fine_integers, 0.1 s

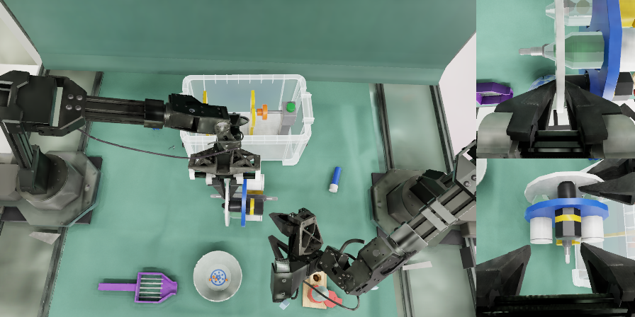R -103 -89 145, 55 62 -56, 70 3 71, 55. L -20 16 137, -36 -6 -93, 1 -100 6, 6. Camera -281 -12 924, 40 1 -92, 5 -100 1
-10322,-8945,14504,15815,21883,14165,5453,-2039,1561,13662,30242,-38,-5718,586

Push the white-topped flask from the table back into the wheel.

-10348,-8960,14520,15811,21883,14164,5482,-3059,1440,12263,30016,-17,-6363,0
